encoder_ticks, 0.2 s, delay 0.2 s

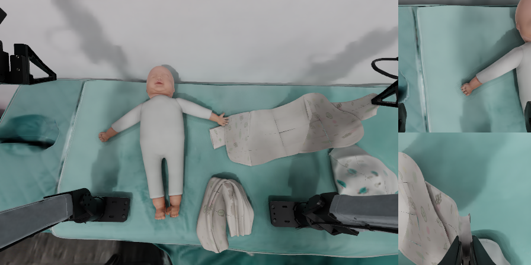R joints -36 95 89 -73 -14 -40, 299 -484 191, 31 9 -95, 11 -99 -6, 8. L joints 13 77 97 -85 6 12, 271 364 303, 43 -1 -90, -1 -100 1, 98. Camera 48 -3 560, 37 2 -93, 2 -100 -1
1642,3125,3063,1218,1883,1592,8,2197,2928,3156,1080,2120,2187,98

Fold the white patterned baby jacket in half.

1783,3043,3194,1054,1887,1604,0,2197,2928,3156,1080,2120,2187,98
